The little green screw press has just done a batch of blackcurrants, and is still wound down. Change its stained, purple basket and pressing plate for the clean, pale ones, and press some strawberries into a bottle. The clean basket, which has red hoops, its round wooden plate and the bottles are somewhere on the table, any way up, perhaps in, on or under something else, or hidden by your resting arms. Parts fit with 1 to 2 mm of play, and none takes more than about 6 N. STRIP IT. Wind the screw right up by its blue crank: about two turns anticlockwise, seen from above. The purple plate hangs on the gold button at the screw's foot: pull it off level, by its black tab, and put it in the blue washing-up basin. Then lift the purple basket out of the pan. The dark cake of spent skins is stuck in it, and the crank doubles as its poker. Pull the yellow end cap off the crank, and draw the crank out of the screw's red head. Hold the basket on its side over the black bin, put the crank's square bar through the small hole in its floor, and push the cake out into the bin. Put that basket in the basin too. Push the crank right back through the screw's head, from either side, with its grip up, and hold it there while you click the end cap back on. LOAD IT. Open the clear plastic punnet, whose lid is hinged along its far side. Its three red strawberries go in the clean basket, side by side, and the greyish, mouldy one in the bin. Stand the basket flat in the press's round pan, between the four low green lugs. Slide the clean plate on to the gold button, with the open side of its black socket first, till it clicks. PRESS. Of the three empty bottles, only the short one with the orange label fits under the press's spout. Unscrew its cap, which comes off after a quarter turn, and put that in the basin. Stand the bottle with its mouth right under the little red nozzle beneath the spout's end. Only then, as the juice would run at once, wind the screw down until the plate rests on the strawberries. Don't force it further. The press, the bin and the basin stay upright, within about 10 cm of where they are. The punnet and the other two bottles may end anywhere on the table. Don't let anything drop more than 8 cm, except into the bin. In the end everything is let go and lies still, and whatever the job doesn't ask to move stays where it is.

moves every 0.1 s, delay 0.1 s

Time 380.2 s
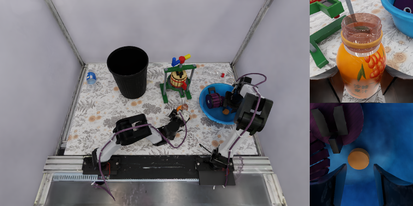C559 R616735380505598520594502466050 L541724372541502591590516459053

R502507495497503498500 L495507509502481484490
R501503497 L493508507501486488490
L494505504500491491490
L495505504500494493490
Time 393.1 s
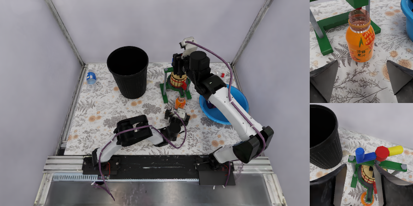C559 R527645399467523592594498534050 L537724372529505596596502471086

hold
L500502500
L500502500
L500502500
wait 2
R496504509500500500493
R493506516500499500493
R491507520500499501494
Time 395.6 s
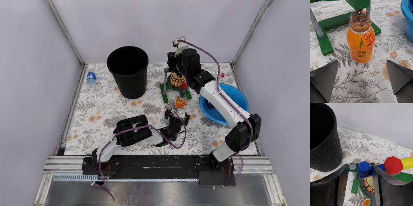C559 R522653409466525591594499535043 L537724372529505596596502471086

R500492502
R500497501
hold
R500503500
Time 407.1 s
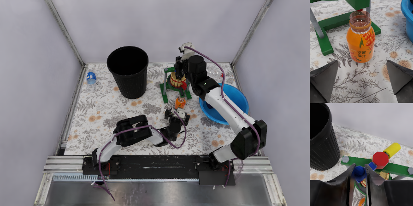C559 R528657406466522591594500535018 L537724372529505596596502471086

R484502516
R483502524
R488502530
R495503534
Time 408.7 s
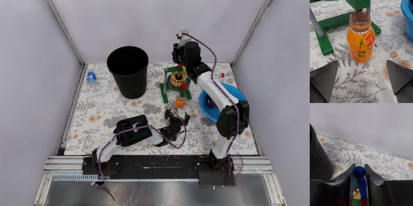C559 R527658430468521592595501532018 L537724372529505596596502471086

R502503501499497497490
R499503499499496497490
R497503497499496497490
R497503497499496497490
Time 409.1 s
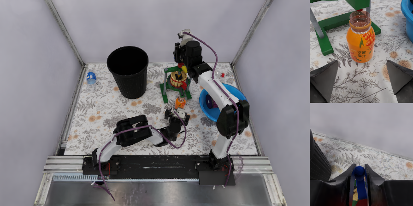C559 R529658431469521593595501532018 L537724372529505596596502471086

R497503497499496497490
R497502497499496498490
R497502497499497498490
R498502497
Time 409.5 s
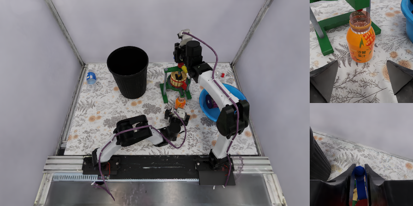C559 R528659431467522592594500534018 L537724372529505596596502471086

R499502498
R499502498
R500502498
R500502499
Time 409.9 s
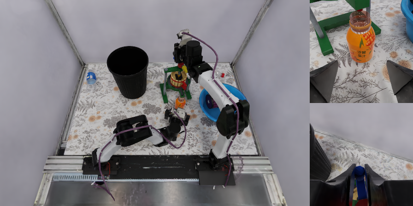C559 R528659430466522591594499535018 L537724372529505596596502471086

R500501499
R500501499
R500502499
R500502499
R500502499
R500502499
hold
R500502499499500500516 L494487497
R500502499499500500516 L487474493
R504493489499500500515 L480460493500501500500
R506475482503500502500 L479443495500502498500
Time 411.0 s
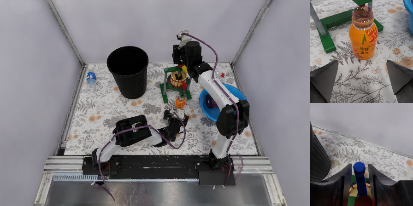C559 R528663429467530590594499535033 L533724370529508595595506471086

R509465475507500503511 L481435500500504496493
R512458467509500504511 L482440502498507498493
R514456462510500505508 L480451506497508501494
R515459460511500505518 L478459511496508503493
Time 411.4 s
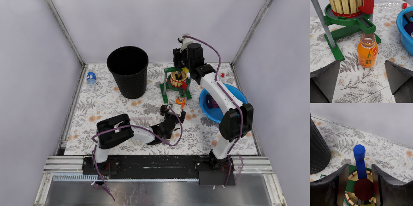C559 R532662420467533589594499535043 L528703369534505594594501466080

R515465460511500505517 L478462512495509503494
R515470459510500505513 L480463511495510503495
R515474464511500505510 L481463512495510503494
R516476469512500505510 L483462513495510503494
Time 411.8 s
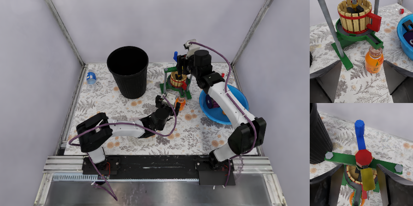C559 R537660407467533589594499535062 L522691373541509591591502459072

R516480472512500506507 L485459515495510502500
R516482481513500506500 L488452518496510500494
R515482488515500506500 L489447520497510499494
R513481493517500507500 L489447520497510499500
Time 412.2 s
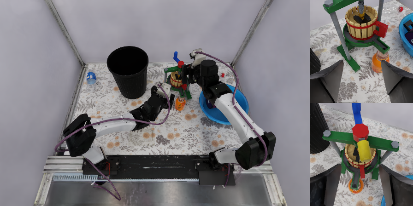C559 R543665397469534589594499534069 L516682379547515587588503452063

R512481495518500507500 L490449522497511500494
R512479496519499507500 L491451523498511500495
R512476496520499507500 L491451524498511500500
R507469500519499506500 L495454527499510501500
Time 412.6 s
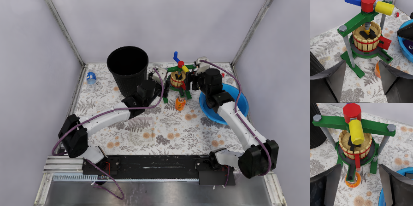C559 R548672393469532589595500532069 L513669388553518583584501446058

R501464503518498506500 L499459530498510501500
R497461506518498505500 L504467534498510502500
R497463507516498505500 L508480537497510504494
R498465506516499504500 L512485539497509504494
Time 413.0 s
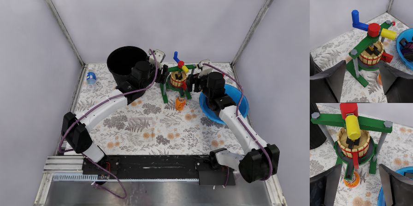C559 R549672393468529590594501533069 L513657398558519579580500440057

R499466505515499504500 L514485539498509503495
R499468505514499504500 L510488527499507502500
R499472505512499503500 L509490524499506501500
R498479505509500502500 L507491521500505501500
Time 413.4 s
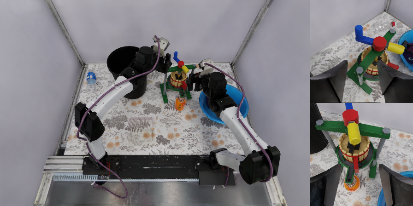C559 R549668393467523592594501534069 L517656408562523575577500436052

R498487505507500501500 L509487524501504499500
R498492503504500501500 L507489524502503499500
R499496502 L503491518
R499499501 L502492514
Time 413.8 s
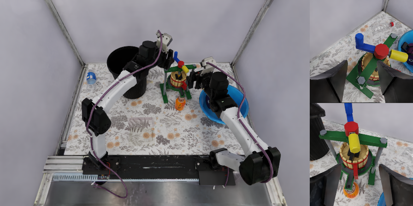C559 R549663394467516593594500534069 L521657415565525572574499433052

L502492511
R499502500 L502491511503500499500
R499503500 L502491512503500499500
R499502500 L502491512503500498500
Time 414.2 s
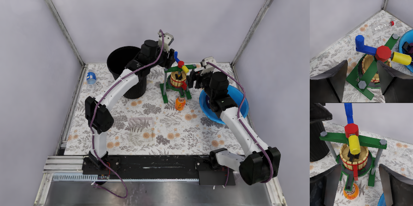C559 R549663394467515593594500534069 L522658416565526571574499433052

R500502500 L502492512503500498500
R500502500 L502492511504500498500
R500502500 L501489510504500498500
R499502500 L499486508504500498500
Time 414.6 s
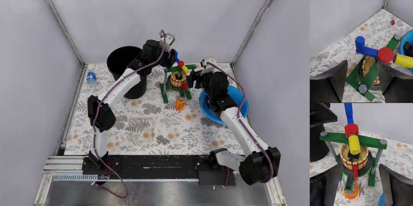C559 R549663394467515593594500534069 L524661418565528571574499433052

R499502500 L499483507505500497500
R500502500 L498482506505500497500
L498483506504500497500
L498483506504500497500
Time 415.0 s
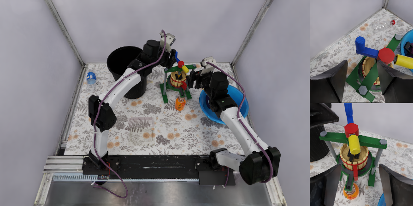C559 R549663394467516593594500534069 L524661418565527571574499432052

L498485506504500498500
L497490505503500498500
L498497504
L500500502
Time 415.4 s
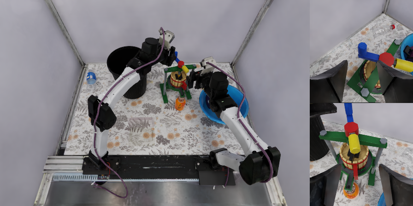C559 R549664394467517593594500534069 L523656420566524572574500432052

hold
L502502500
L501503500
L501504500
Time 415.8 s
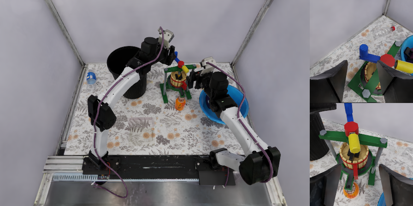C559 R549664394467517593594500534069 L523656420566522572574500432052

L501504499
L501504499
L500504499
L500504499
L508508506502500498491
L514511511505501496491
L516512513506501494493
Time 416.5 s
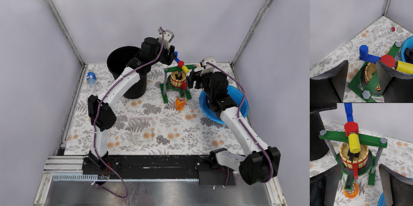C559 R549664394467517593594500534069 L524657421566520572574500432044

L517511513506501495500
L516504511505502495500
L515496508506502495500
L513493505505502495500
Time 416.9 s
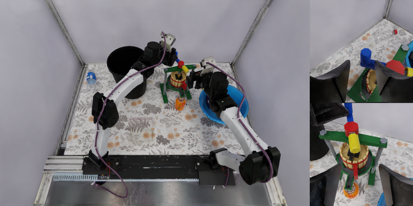C559 R549664394467517593594500534069 L528663426567517572573500432044

L511490504504501495500
L511489503503501496500
L511490503503501497500
L512489504502501497500
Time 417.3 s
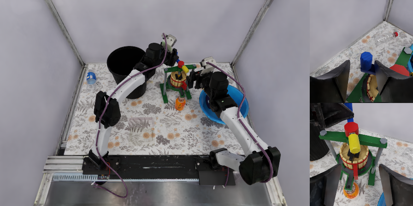C559 R549663394467516593594500534069 L530665428567514572573501432044

L509488502502501497500
L507488499
L505488497
L505488496
